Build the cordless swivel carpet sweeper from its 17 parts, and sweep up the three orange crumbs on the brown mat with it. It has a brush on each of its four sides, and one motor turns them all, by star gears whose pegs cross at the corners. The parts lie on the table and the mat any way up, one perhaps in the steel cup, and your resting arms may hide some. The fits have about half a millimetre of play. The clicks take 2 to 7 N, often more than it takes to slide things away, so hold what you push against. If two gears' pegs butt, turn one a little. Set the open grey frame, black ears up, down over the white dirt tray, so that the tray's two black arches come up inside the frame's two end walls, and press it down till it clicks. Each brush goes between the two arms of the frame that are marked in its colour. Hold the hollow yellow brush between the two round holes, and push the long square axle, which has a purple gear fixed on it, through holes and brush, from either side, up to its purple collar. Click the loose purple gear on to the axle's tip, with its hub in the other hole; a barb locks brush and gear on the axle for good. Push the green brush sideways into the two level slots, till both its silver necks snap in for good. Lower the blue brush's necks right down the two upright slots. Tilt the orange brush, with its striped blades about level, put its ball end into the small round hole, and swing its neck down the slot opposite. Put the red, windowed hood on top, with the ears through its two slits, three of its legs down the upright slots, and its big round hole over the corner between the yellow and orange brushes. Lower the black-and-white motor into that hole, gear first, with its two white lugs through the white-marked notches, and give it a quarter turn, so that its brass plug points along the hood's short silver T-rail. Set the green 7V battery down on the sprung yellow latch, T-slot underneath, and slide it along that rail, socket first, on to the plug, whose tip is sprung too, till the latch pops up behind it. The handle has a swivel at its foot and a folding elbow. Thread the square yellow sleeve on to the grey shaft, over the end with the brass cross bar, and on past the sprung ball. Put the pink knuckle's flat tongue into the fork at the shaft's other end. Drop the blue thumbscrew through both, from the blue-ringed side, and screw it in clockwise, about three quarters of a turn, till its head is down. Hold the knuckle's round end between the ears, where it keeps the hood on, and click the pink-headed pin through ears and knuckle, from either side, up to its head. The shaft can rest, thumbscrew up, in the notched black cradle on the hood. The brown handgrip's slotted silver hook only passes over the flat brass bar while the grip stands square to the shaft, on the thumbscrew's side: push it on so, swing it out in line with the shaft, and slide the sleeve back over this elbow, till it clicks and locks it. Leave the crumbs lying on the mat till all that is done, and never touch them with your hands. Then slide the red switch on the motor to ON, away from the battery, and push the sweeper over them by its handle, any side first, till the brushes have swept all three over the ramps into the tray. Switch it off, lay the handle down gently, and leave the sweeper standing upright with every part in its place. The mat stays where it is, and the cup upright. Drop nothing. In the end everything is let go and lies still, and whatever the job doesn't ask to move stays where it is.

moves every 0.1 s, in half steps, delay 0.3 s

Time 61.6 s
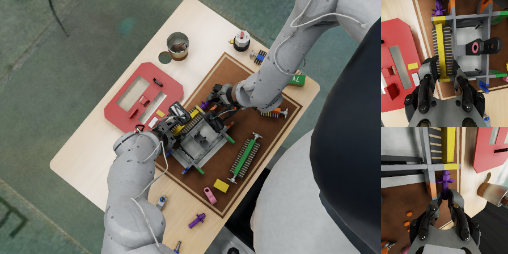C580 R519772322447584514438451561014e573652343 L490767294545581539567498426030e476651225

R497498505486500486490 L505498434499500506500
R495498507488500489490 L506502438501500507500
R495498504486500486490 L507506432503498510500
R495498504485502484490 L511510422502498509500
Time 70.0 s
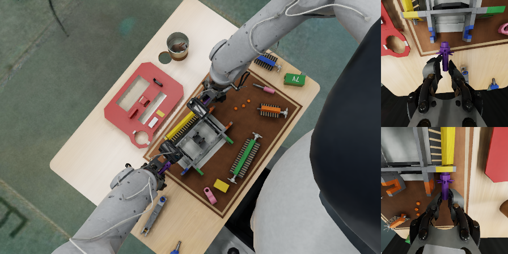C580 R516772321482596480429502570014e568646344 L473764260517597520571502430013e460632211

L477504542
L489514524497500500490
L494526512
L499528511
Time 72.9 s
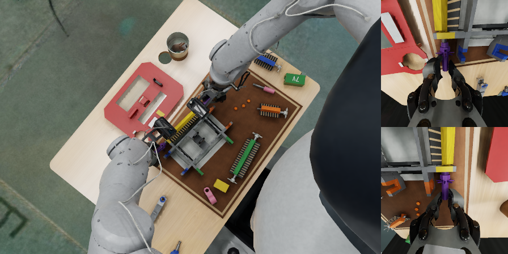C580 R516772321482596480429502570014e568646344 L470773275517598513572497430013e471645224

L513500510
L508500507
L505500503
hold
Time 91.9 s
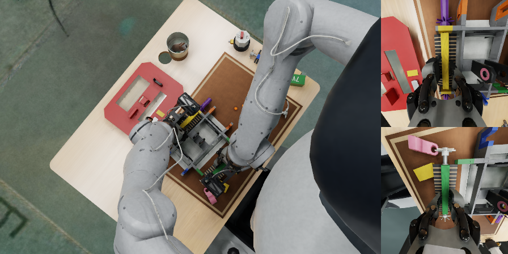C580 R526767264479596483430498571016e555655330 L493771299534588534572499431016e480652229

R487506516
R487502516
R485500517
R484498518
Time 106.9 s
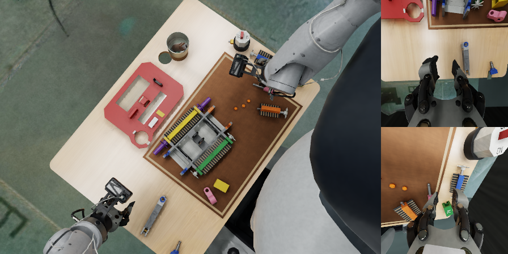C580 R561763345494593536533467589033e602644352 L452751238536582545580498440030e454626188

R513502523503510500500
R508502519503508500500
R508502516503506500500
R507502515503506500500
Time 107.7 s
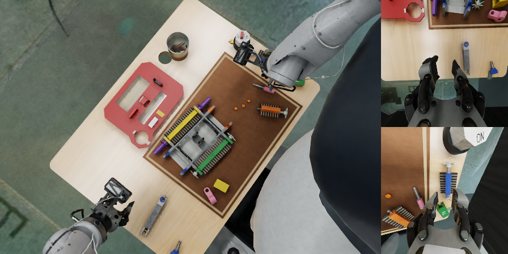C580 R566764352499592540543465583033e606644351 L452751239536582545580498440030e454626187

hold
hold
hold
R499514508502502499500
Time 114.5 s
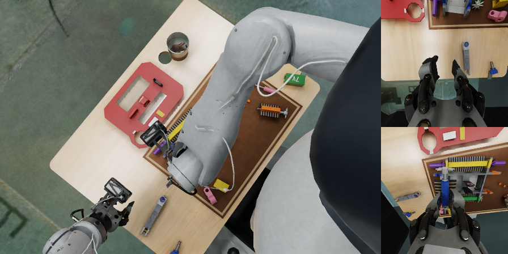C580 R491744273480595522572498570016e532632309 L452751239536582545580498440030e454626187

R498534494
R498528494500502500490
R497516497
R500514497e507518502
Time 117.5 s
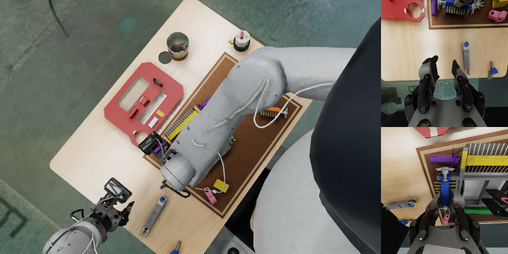C580 R488766268485598513570501571016e535649299 L452751239536582545580498440030e454626187

R504516502
R506510501
R506504501e508510507
R506504501e506510508
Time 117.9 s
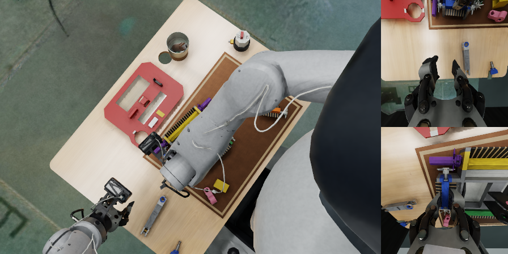C580 R488768268485598513570501571016e535651298 L452751239536582545580498440030e454626187

R506504501
R506504501
R506504501
R506504501
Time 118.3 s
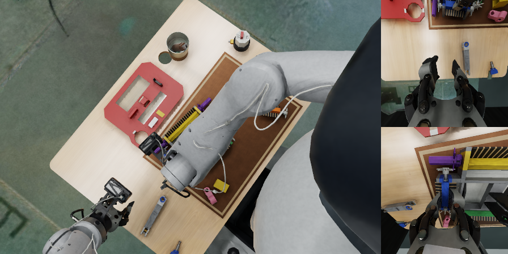C580 R488769268484598513570501571016e536652298 L452751239536582545580498440030e454626187

R506504501
R504504502
R504504502
R506504501
R506504501
R504502502
R504502502
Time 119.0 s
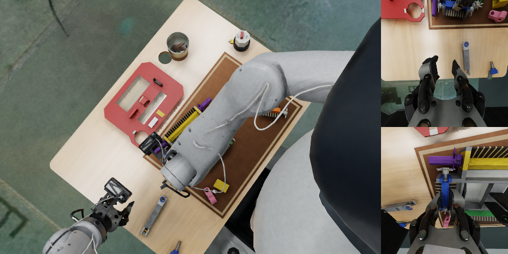C580 R488769268485598513570501571016e536652298 L452751239536582545580498440030e454626187

R504502502
R501500502
R497498503500500500490
R497498503500500500514
R498500504501500502510
R498500504501500502507
hold
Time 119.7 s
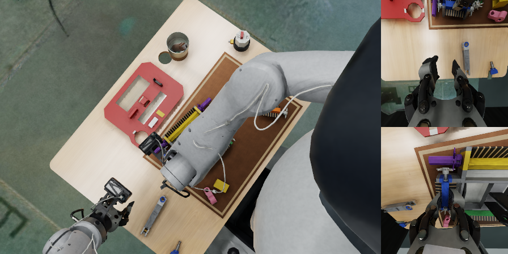C580 R488769268485598513570501571016e536652298 L452751239536582545580498440030e454626187

hold
hold
hold
hold
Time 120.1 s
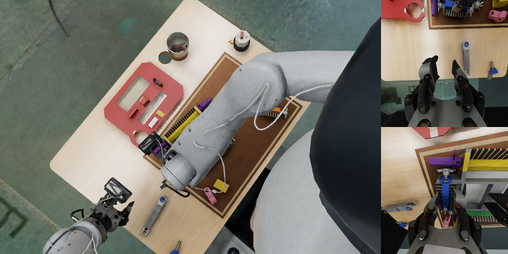C580 R487769268484598514570501571025e536652298 L452751239536582545580498440030e454626187

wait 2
R500470500
R500442500
R496418501
R497410503
R514420514497496503509
R533436528494492505509
R551468541494490505506e512442565
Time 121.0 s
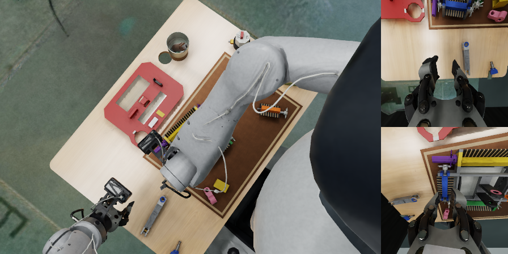C580 R488757268485598514570501571025e535645305 L452751239536582545580498440030e454626187

R557488544494488505500e513450554
R562500548497488503500
R561502546495490504500
R562504545494490505500
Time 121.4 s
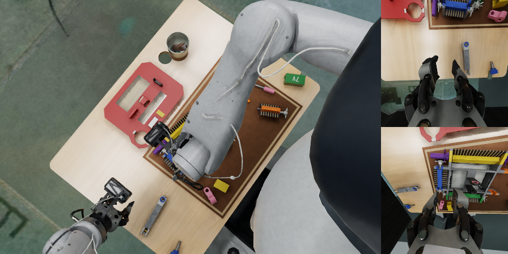C580 R496748272480598508566507575033e536635317 L452751239536582545580498440030e454626187

R565504548495488504500
R542502533498494501500
R541502531497494503500
R548502533495490507500
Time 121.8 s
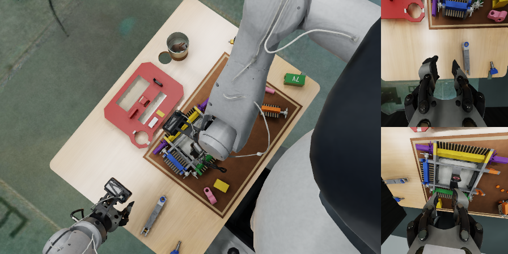C580 R508748281476597502558513580033e541630327 L452751239536582545580498440030e454626187

R566506547495490504500
R542504530498494501500
R541504531498494501500
R548502533494490505500
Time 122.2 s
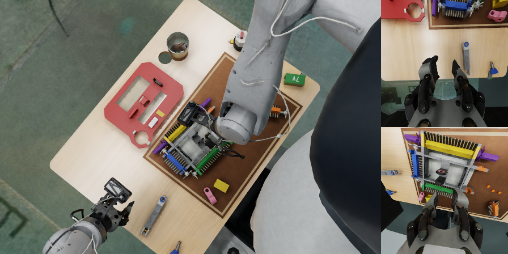C580 R517749287472596497552517584033e546627334 L452751239536582545580498440030e454626187

R566506547495490504500
R542504533
R541504531498494501500
R548502533494490505500
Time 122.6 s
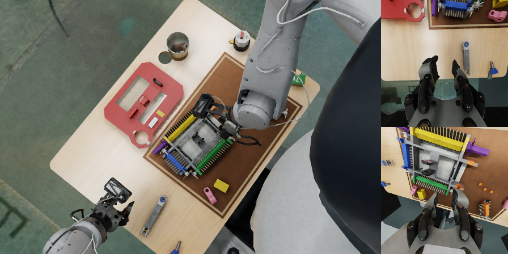C580 R527750293470595492545522586033e551625339 L452751239536582545580498440030e454626187

R566506547495490504500
R542504533
R539504533498494501500
R546502535494490505500
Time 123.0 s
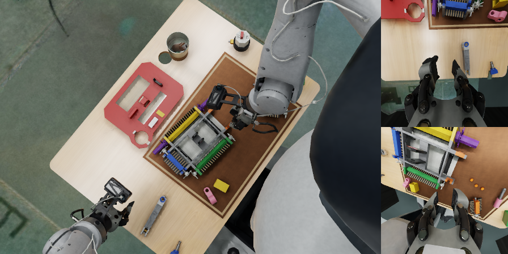C580 R535750298468594487540526588033e556623343 L452751239536582545580498440030e454626187

R565506548495490504500e541496526
R539504535e529498517
R538504534500496503500
R546502535495490507500
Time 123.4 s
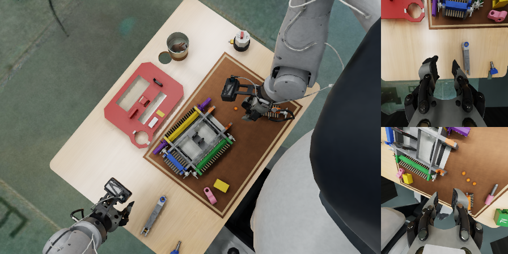C580 R546751305466592480532531590033e561622347 L452751239536582545580498440030e454626187

R565508548495490504500
R539506535
R540512530500494503500
R547516526497490505500
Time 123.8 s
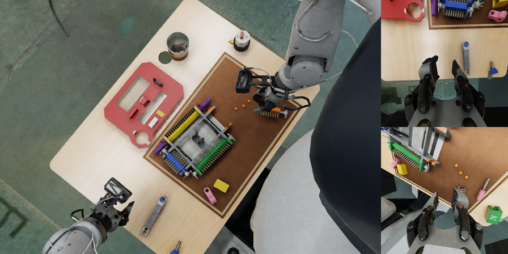C580 R556752311465590475525535590033e567622350 L452751239536582545580498440030e454626187

R556520531498494501500
R538526515
R524532501500498500500
R518530493
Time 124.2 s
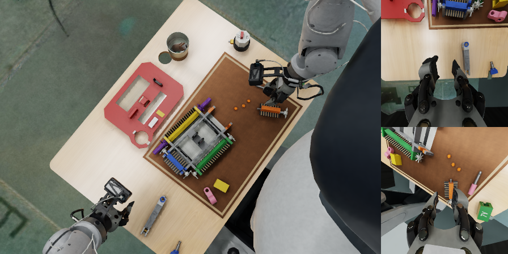C580 R564754317464589471519537591033e571624351 L452751239536582545580498440030e454626187

R513526494
R511520494
R508516494
R505514496
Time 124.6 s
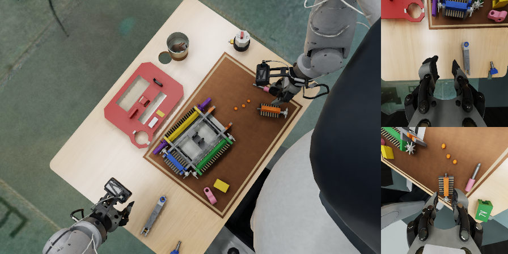C580 R569759318464589471517537591033e573629351 L452751239536582545580498440030e454626187

R506514498
R506514498
R506514498498500501500
R502508499
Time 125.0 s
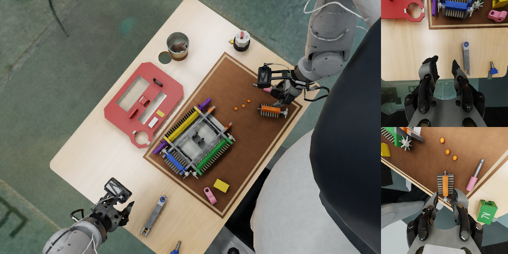C580 R571762317464589470518538591033e573633351 L452751239536582545580498440030e454626187

hold
hold
hold
R492514493
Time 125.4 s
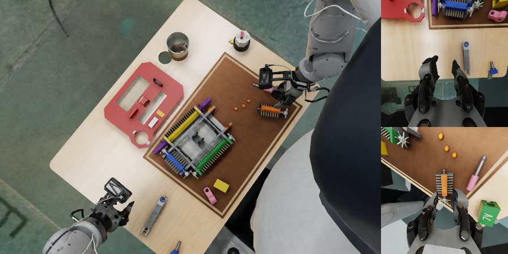C580 R572764317464588470517538591033e574635351 L452751239536582545580498440030e454626187

R488524489
R490526488
R494518492
R495516494
R493514495
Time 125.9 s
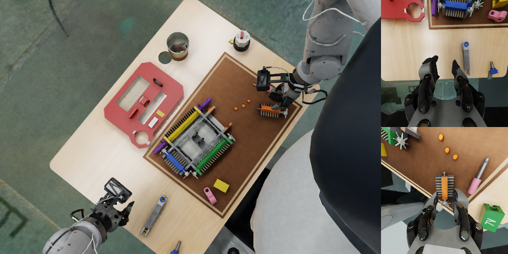C580 R571767316463588470518539591033e574637350 L452751239536582545580498440030e454626187

R495514494
R495514494
R496514495
R495514497
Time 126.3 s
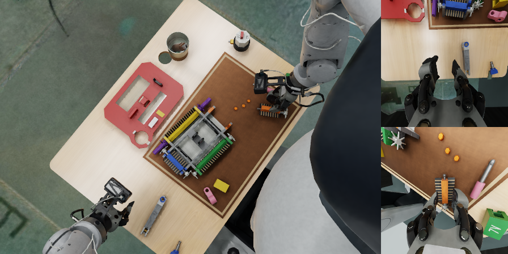C580 R569770315463588470518539591033e573640349 L452751239536582545580498440030e454626187

R496508498500498500467
R497504497500498500467
R499502498500498500480
R500502500502500499485
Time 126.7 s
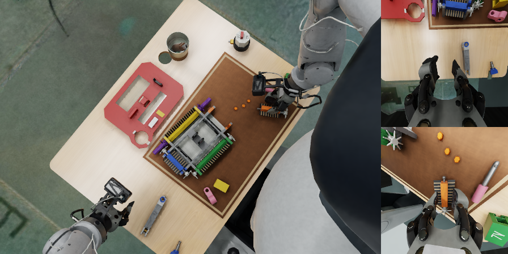C580 R569772314464588470517538591027e573643348 L452751239536582545580498440030e454626187

R500500500502500499485
R500500500500500500485
hold
hold
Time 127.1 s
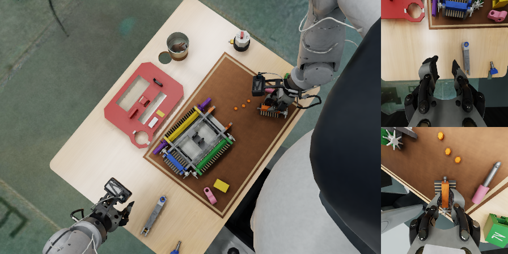C580 R568773314464588470517538591016e573643348 L452751239536582545580498440030e454626187

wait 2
R496476498500500497490
R493450498502502496490
R468450498504510489490
R449462495505516483490
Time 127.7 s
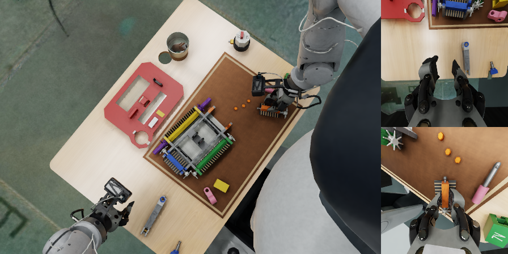C580 R568773314464588470517538591016e573643348 L452751239536582545580498440030e454626187

R427470487503518482490
R423476485505520478490
R444484489503510487490
R445482486501510489490
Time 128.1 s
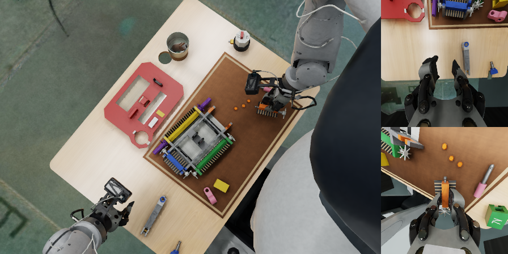C580 R563764312472592475529534589016e569633349 L452751239536582545580498440030e454626187

R442484488505518478490
R443484487503510487490
R442484488503510487490
R441484491505518478490
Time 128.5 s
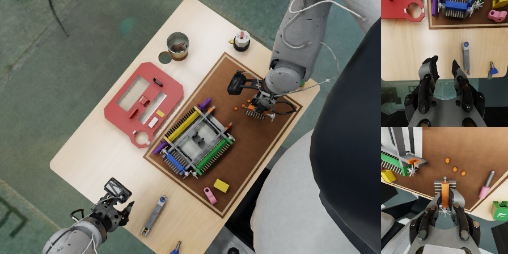C580 R553761310483597480545526586016e563627347 L452751239536582545580498440030e454626187

R442484488502510490490
R444484489504512489490
R443484490505520475490
R443486487503510487490
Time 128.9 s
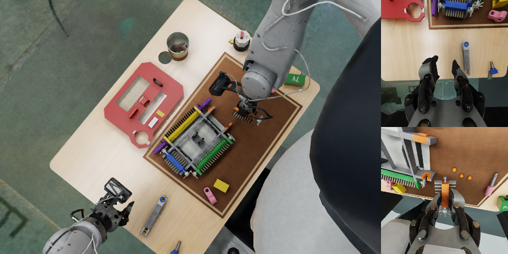C580 R542758308493598483556518581016e556624343 L452751239536582545580498440030e454626187

R447490492504508492490
R457494491503514482490
R456496490502510490490
R471508493502504496490
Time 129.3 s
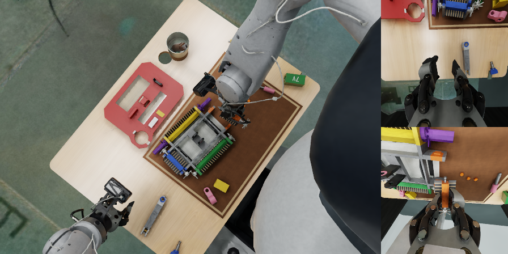C580 R533756306504599486566508575016e551624339 L452751239536582545580498440030e454626187

R483516495502504493490
R487522497501504494490
R492524496
R500522497
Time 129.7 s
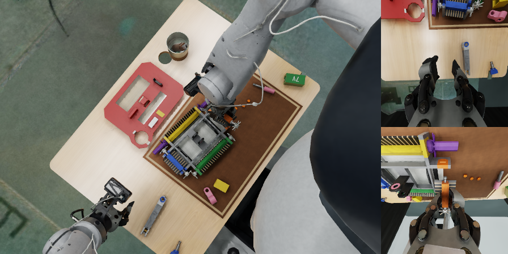C580 R527756305510599487571502571016e547625336 L452751239536582545580498440030e454626187

R500518497
R502516499
R500514500
R502514499
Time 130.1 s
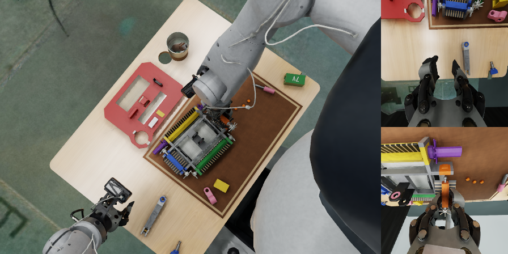C580 R525761304512598487572501569016e546630333 L452751239536582545580498440030e454626187

R500514500
R502510499
hold
hold
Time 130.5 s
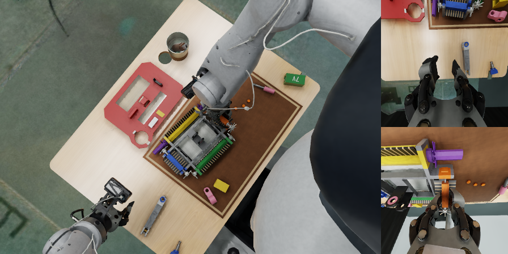C580 R525763304512598487572501569016e546632332 L452751239536582545580498440030e454626187

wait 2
R500504500504496502490
R498506501507492502490
R498504501506494501490
R495502504
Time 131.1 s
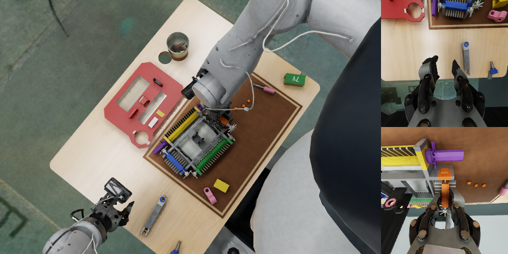C580 R525764305512599488572500570016e545633332 L452751239536582545580498440030e454626187

R493500508
R496500508
R497502505505500506490
R498504504512500511490
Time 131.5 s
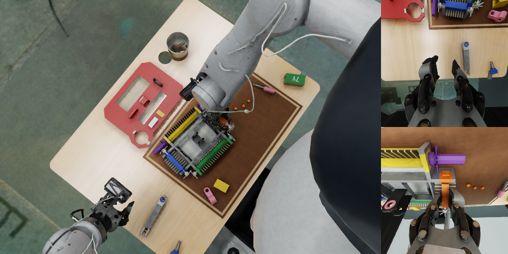C580 R524765305511599491569499572016e544634330 L452751239536582545580498440030e454626187

R502504499513500513490
R502504499513500513490
R505506496514500514490
R505506496515500516490
